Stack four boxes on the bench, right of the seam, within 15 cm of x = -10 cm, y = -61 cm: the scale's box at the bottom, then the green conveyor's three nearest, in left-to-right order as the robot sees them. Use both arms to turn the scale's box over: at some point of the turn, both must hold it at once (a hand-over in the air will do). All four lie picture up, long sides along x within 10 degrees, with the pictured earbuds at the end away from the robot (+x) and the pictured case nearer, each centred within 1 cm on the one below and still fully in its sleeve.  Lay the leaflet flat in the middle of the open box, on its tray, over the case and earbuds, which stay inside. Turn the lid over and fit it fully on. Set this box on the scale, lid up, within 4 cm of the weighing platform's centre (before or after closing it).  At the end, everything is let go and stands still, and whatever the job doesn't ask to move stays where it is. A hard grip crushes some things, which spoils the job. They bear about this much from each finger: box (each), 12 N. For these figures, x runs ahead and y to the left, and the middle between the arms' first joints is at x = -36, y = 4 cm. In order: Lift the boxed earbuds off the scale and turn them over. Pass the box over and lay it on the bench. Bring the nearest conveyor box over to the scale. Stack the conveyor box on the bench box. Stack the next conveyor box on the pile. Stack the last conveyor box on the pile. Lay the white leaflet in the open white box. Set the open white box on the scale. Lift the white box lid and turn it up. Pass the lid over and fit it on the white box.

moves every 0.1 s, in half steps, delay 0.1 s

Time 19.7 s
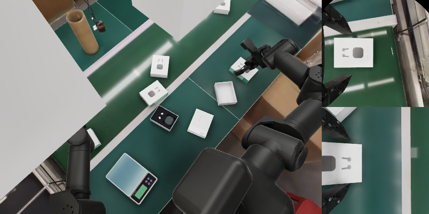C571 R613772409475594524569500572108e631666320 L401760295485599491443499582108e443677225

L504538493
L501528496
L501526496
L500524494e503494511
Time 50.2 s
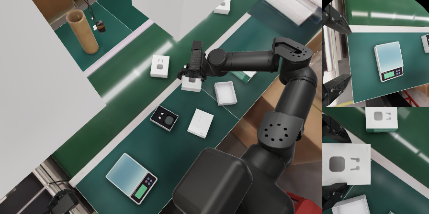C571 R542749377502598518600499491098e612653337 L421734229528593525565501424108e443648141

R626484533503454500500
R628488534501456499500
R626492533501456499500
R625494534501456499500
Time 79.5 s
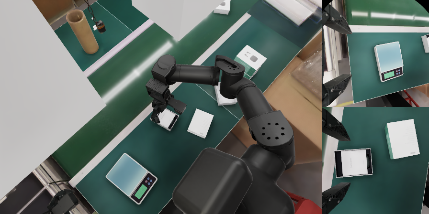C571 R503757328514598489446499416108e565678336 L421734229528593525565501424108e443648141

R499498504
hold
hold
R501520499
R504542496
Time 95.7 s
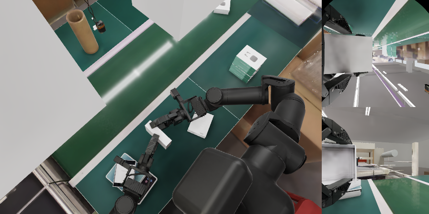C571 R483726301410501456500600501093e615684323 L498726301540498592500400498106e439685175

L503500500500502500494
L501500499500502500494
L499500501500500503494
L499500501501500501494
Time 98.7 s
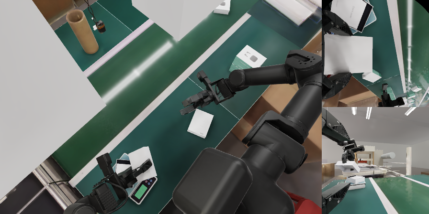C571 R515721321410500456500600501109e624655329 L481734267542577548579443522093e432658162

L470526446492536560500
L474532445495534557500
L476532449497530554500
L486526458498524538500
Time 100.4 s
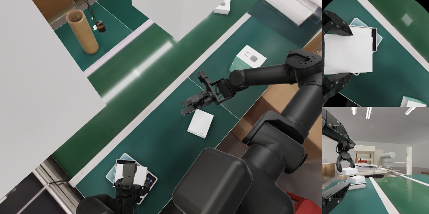C571 R515721321410501456500600501109e624655330 L471744251504594535600499493093e431657164

L436502526508498485500
L423504535512498481500
L427510531511496485500
L442518523508496488500
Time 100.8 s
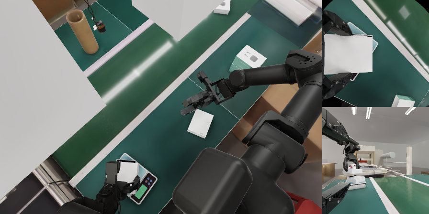C571 R515721321410501456500600501109e624655330 L460745256515590541599487492093e432655159

L472522513504498493500
L485524502
L501514499
L500504500
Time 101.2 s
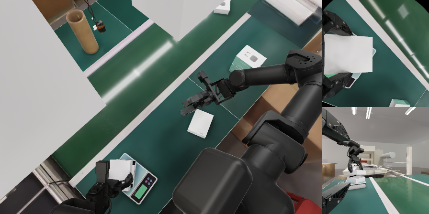C571 R515721321410501456500600501109e624655330 L455749258518588544598484493093e433656159

hold
hold
L500504503
L500510503
L501512501
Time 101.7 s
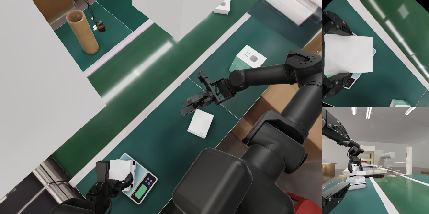C571 R515721321410501456500600501109e624655330 L455750258518588544598484493093e433656159

L503514503
L502512507
L500510506
L499508507497502500500
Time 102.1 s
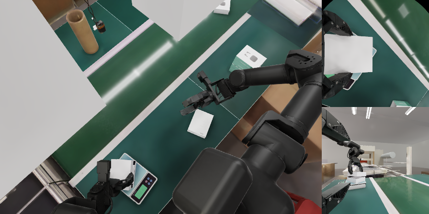C571 R515721321410501456500600501109e624655330 L455752259518588544598483493093e432657161

L499508510493502499500
L499502510
L498502511490502502500
L500506508485502502500
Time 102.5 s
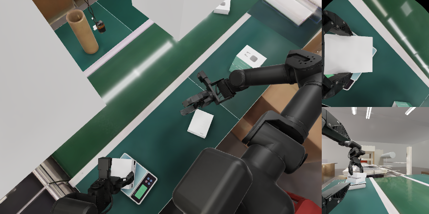C571 R515721321410501456500600501109e624655330 L456754260519590539598482493093e431658165

L501504511487502502500
L503500508
L506496505
L510496504
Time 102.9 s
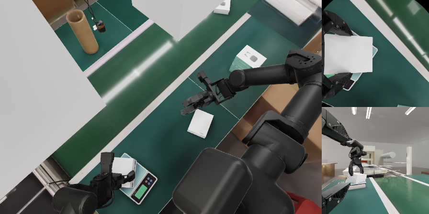C571 R515721321410501456500600501109e624655330 L457755260519593532598483493093e429659171

L513498504502502504500
L514498502500502508500
L516498501500500506500
L516502501500500508500
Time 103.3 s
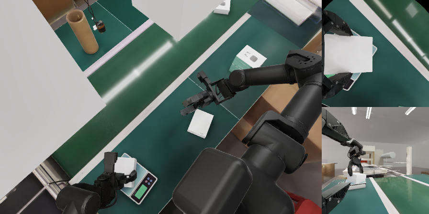C571 R515721321410501456500600501109e624655330 L458755261515593533599487493093e429659172

L515504498502500513500
L517506499502502515500
L515508498501502517500
L511508497499502507500
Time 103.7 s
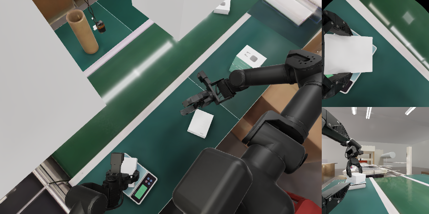C571 R515721321410501456500600501109e624655330 L459756261504594534600499493093e429660173

L508506497
L503504497
L500506497
L500510497
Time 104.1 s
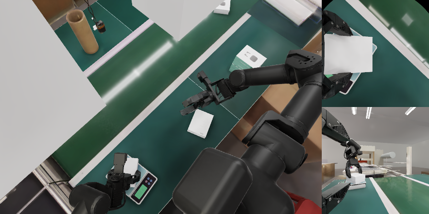C571 R515721321410501456500600501109e624655330 L460756261503594534600500492093e429661174

L500514497
L500514497
L501514499
L501514499
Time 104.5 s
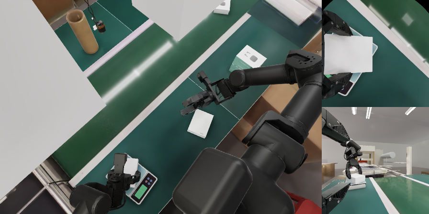C571 R515721321410501456500600501109e624655330 L460758261503594534600500492093e429662174

L501514499e504516498
L500514500e504516498
L501514499
L501514499
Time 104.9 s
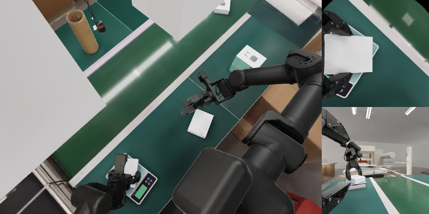C571 R515721321410501456500600501109e624655330 L460761260503594534600500492093e430664174

L500508500
L500504500
hold
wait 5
L501504499500500500515
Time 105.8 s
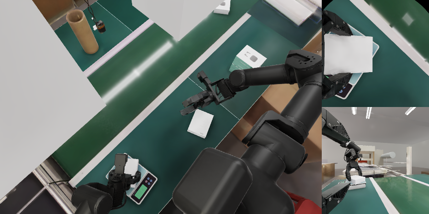C571 R515721321410501456500600501108e624655330 L460762260503594534600500492093e430665174

L501504499500500500515
L501502499500500500513
L499500501500500500506
hold
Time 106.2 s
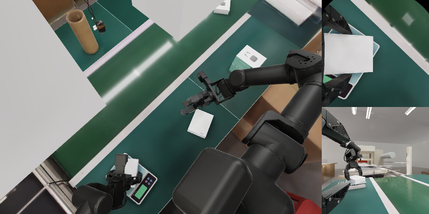C571 R515721321410501456500600501108e624655330 L460763260503594534600500492107e430665174

hold
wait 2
L498484496
L497468489
L492448485
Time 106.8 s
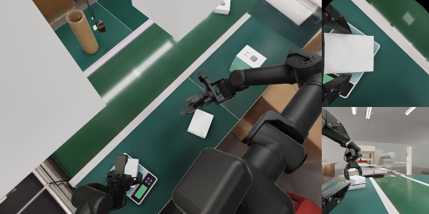C571 R515721321410501456500600501108e624655330 L460761259504594533600499492108e430664173

L492438482
L489432482
L486432482
L485446487
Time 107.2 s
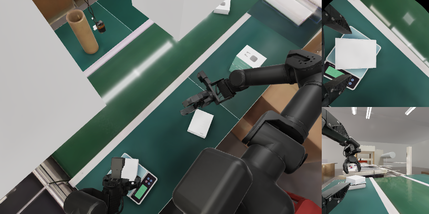C571 R515721321410501456500600501108e624655330 L459749255504594533600499492108e430658167

L487458491
L493478493
L494492500
L499498501
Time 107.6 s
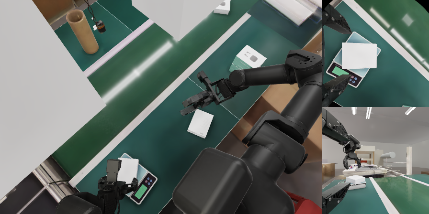C571 R515721321410501456500600501108e624655330 L457743253503594534600499492108e431655163

hold
hold
hold
hold
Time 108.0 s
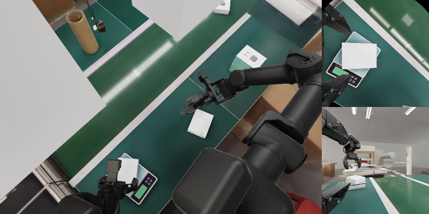C571 R515721321410501456500600501108e624655330 L457743253503594534600499492108e431655163

hold
hold
hold
hold
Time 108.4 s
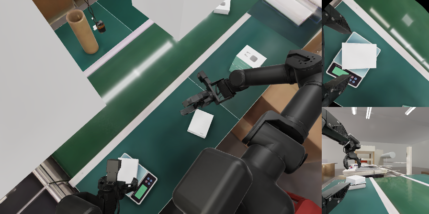C571 R515721321410501456500600501108e624655330 L457743253503594534600500492108e431655163

hold
hold
hold
hold
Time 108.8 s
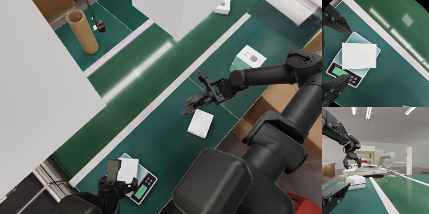C571 R515721321410501456500600501108e624655330 L457743253503594534600500492108e431655163

done
